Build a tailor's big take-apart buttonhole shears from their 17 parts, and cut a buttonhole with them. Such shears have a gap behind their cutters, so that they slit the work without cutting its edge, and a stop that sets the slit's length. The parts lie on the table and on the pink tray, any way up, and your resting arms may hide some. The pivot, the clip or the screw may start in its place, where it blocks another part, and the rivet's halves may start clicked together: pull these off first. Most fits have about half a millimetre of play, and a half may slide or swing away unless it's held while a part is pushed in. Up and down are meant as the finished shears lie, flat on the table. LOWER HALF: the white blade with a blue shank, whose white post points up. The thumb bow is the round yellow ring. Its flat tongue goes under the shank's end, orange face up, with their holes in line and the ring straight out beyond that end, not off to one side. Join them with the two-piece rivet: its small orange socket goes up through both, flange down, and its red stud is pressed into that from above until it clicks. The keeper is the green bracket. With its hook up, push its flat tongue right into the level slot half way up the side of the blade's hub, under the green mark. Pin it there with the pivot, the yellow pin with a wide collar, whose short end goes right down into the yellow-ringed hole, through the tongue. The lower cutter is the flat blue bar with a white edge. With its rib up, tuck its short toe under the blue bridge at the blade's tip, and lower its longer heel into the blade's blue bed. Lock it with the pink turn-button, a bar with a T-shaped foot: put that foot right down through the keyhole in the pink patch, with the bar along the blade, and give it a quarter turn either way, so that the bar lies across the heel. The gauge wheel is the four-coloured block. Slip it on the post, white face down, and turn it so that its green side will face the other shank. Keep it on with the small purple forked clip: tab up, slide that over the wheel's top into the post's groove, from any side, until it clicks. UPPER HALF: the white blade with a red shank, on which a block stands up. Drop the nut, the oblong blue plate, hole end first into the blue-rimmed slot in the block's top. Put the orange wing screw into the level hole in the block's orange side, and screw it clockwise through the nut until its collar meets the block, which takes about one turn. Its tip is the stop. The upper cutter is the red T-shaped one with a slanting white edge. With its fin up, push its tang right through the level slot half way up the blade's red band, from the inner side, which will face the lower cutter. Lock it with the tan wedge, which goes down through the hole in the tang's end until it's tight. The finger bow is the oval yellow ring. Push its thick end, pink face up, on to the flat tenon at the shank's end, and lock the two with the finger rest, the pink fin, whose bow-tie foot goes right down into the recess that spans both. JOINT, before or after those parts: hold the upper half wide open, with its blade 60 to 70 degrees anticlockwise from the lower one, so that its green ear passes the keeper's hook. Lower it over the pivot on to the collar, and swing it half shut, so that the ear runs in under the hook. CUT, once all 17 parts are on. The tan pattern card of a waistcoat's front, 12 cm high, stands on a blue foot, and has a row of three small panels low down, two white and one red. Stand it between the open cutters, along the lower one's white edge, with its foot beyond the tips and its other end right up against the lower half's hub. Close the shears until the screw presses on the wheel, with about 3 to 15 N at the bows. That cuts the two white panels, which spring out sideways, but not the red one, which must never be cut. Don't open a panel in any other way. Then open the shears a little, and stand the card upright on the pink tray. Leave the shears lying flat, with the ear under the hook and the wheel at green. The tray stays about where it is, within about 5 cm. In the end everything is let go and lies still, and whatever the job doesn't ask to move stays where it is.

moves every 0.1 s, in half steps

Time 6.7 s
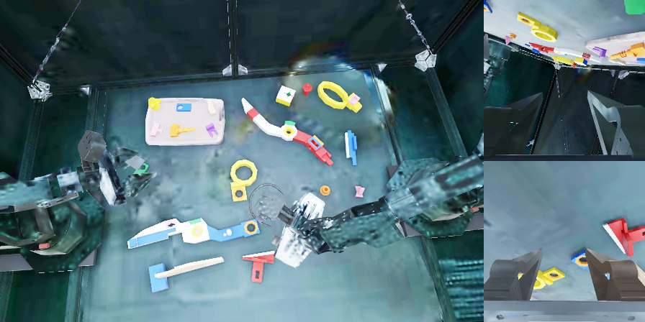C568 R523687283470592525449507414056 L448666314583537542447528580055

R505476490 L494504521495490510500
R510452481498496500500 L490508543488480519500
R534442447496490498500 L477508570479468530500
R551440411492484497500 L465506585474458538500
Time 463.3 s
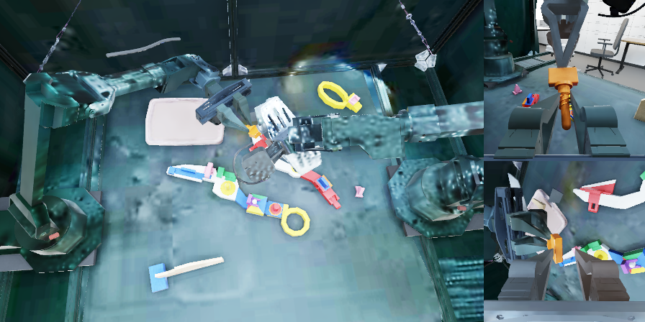C568 R511652326456581538552558438028 L505657333563506423423492437013

R502504502 L505494486
R500504502 L503496494
R500504502
R502504502
R502504502
R502504502502502502500
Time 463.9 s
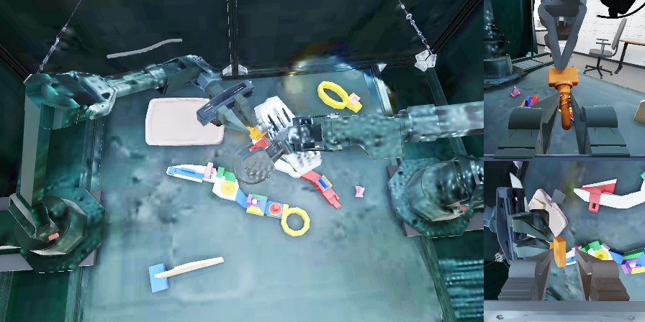C568 R510652326455581539552558438028 L505656332562506422422493437013

R500504502506502505500
R500506502507502507500
R500506500507500507500
R500506500507500507500
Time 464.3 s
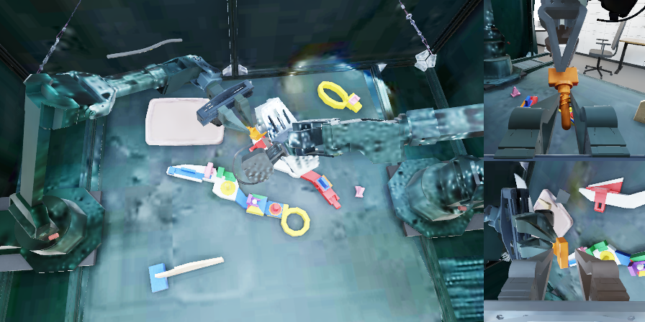C568 R509652327452577542548563439028 L505656332562506422422493437013

R502506500508500505500
R502504500508502505500
R504504498507502507500
R502504498507500507500
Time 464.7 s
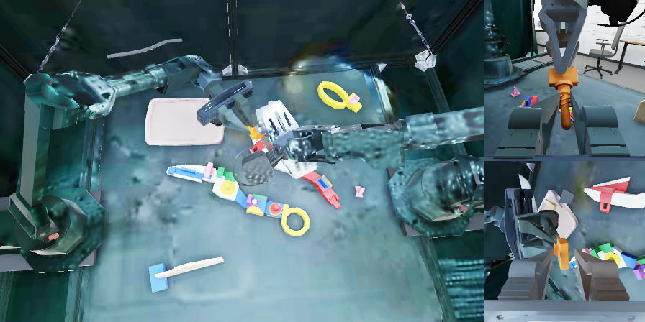C568 R509652327450573546545568441028 L505656332562506422422493437013

R502502500507500507500
R502504502508500505500
R502504500508500505500
R502504500508500505500
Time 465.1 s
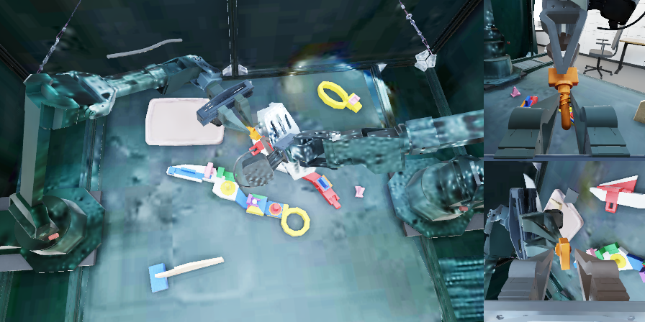C568 R508652328447569550541572444028 L505656332562506422422493437013

R504506500508500505500
R504506500508500505500
R502504500508500505500
R502504500506500505500
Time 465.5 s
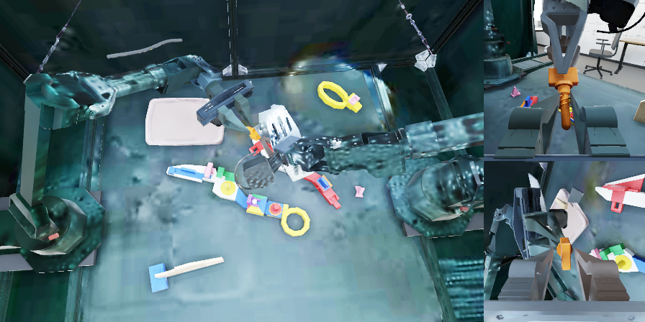C568 R508652328445565553538576447028 L505656332562506422422493437013

R504506500506502503500
R504508500
R504508498
R506510499
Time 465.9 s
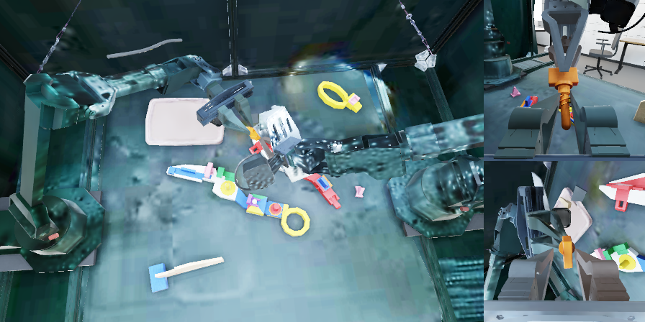C568 R507652328443562554536577448028 L505656332562506422422493437013

R506512501
R506510501
R506510501
R506510501
R506510501
R506510501
R504510500
R502508500
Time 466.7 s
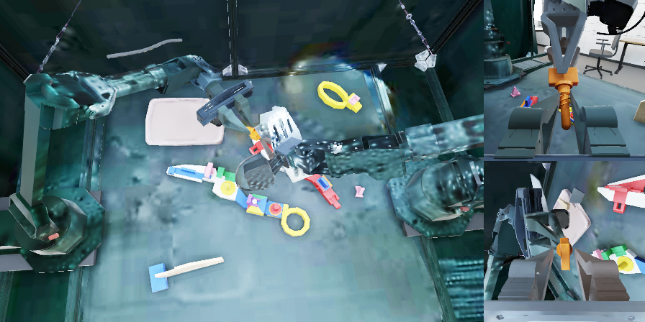C568 R508652328444563554537577448028 L505656332562506422422493437013

R502506500
R502504500
R500504500
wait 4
R500502500500500500473
R498502498500498500473
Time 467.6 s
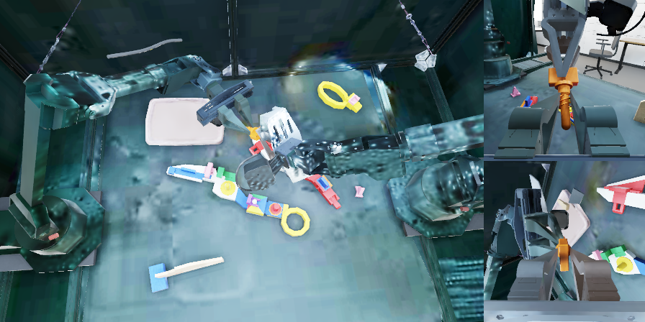C568 R508653328444563554537577449013 L505656332562506422422493437013

R500500500500500500485
R500502498500500500491
R500502500500500500491
R502502500500500500491
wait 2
L496496504
L491494507500498500490
L491494507502498500519
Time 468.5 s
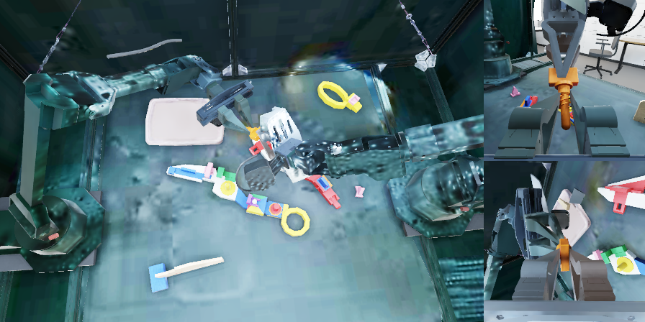C568 R508653328444562554537578449010 L505656332562506422422493438015

L493496505500498500519
L493496505500498500515
L495502508
L495500508
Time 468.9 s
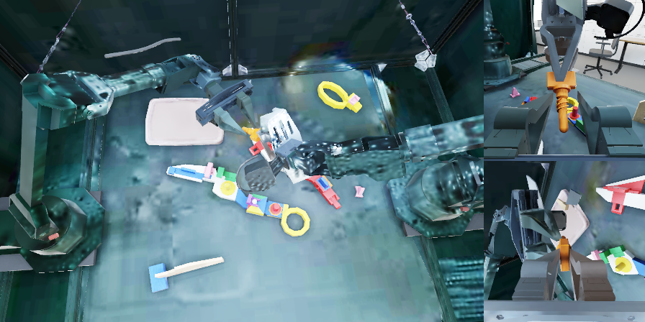C568 R508653328444563554538577449010 L505655332562507422422493437031

L495502508
L495502508
L495502508
L495502508
R498496502 L486502519
L479500524
L479502526
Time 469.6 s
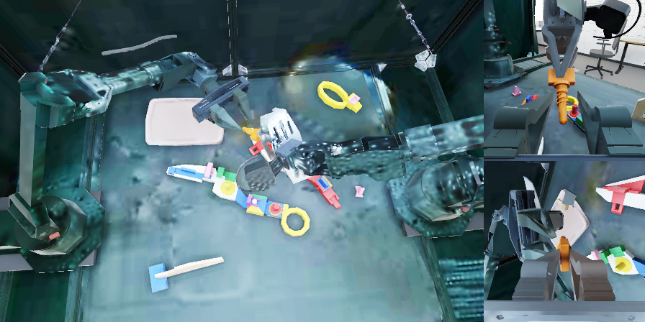C568 R508653328444563554537577449010 L502655335563506422423493437031

L486502521
L490500517
L492502515
L492502515
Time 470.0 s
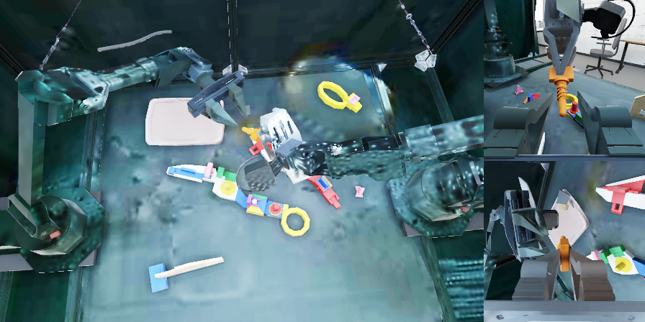C568 R508653328444563554537577449010 L500654337563506423423494437031

L492504515
L490506517
L490508515
L497508512
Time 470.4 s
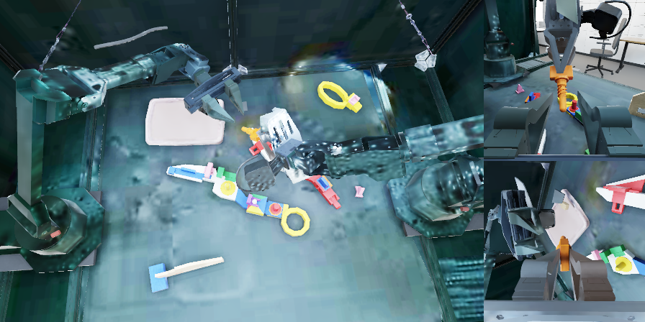C568 R508653328444563554537577449010 L498654340563506423423494437031

L501510508
L502512502
L502512502
L502512502
L502512502
L502512502
L502512502
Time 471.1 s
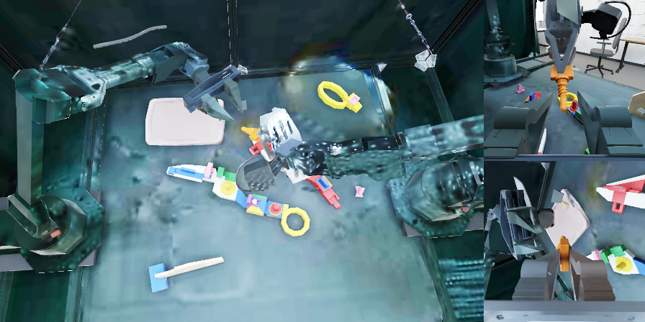C568 R508653328444563554537577449010 L498653340563506423423494437031

L502512502
L502508502
L502504502
hold
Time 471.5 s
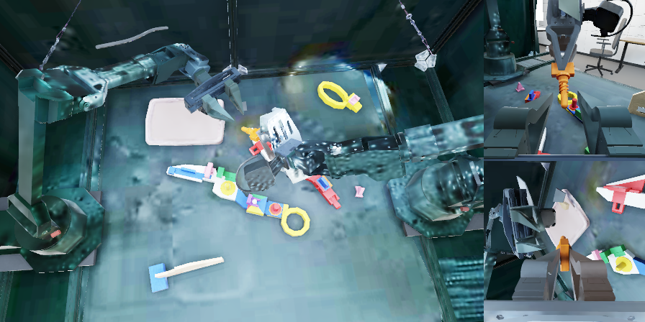C568 R508653328444563554537577449010 L498655340563506423423493437031

L504502498
L508502497
L511504495500502500500
L509504493
L507502495
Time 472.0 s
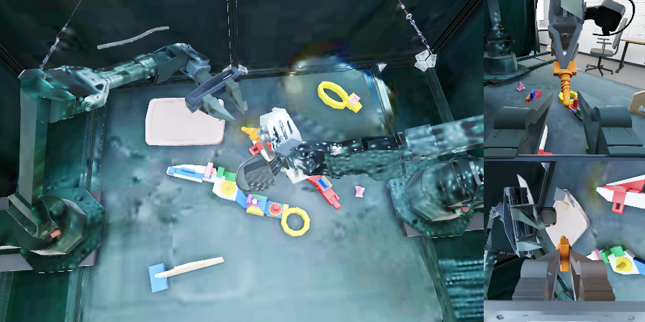C568 R508653328444563554537577449010 L499655341563507423423493437031

L505500492
L505500492
L505500492
L505500492
L505500490
L505500490
L505500494
L504500496
